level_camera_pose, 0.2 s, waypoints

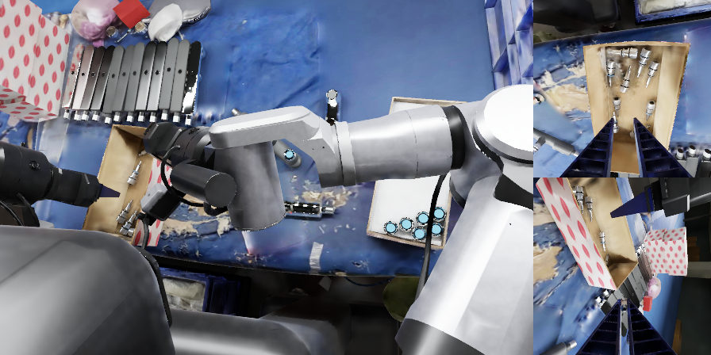R -354 535 196, -79 55 27, -45 -82 36, 10. L -490 583 128, 10 99 -4, -97 11 23, 27. Camera 707, -28 93 22, 96 29 0
R411634299421555527455418536010 L377646282510599496403511523027

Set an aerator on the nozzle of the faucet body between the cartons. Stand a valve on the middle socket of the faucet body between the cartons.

R417637300424559527460425552000
